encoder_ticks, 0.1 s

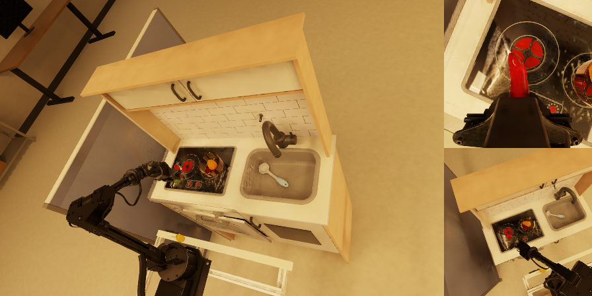R joints 32 8 37 -4 26 9, 262 153 66, 29 14 -95, 42 -91 0, 20. Camera 16 -499 744, 40 54 -74, 29 -84 -46
2407,2135,2472,2008,2343,2151,20

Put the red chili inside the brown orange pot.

2409,2120,2470,2003,2345,2156,9
